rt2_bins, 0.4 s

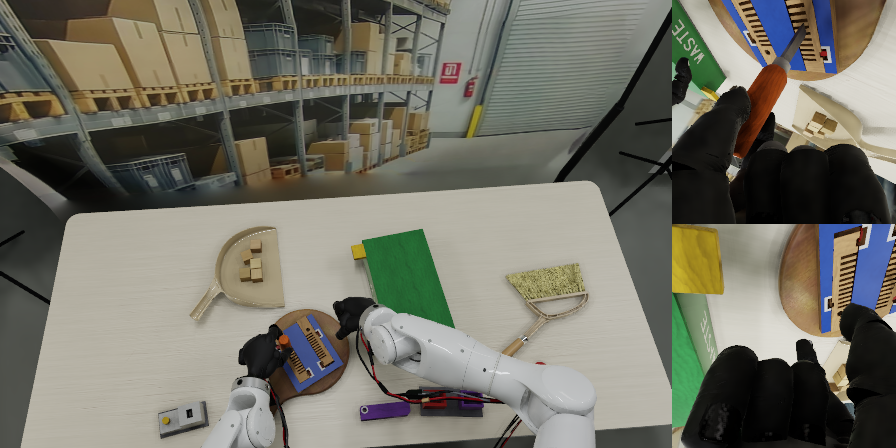R 473 24 113, -14 68 -72, -94 13 31, 39, tips 7 -113 206, 12 -162 200, -3 -123 128, 10 -123 116, 29 -121 107. L 434 161 142, 41 -73 -55, 83 54 -9, 19, tips 2 130 218, -2 156 201, -14 122 126, 0 125 114, 14 123 106. Camera 61 51 1369, 49 -2 -87, -7 -100 -1

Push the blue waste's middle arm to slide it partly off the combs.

0 128 128 128 128 128 128 154 128 128 128 128 128 128 128 128 128 128 128 128 128 128 128 137 138 127 128 128 128 255 128 128 128 128 128 128 128 128 128 128 128 128 128 128 128
